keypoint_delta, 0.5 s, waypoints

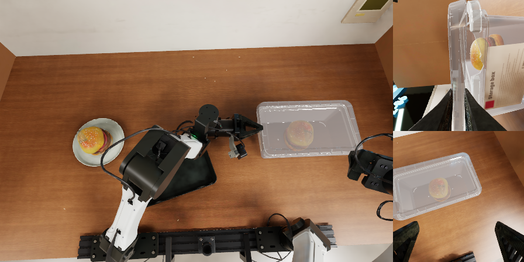R 397 495 121, 19 76 62, 96 0 -29, 92. L 197 670 274, 100 3 1, -3 100 8, 15. Camera 789, -1 93 37, 100 1 0

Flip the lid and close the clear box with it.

R500500500496500501504499499 L500499500500512500501488498
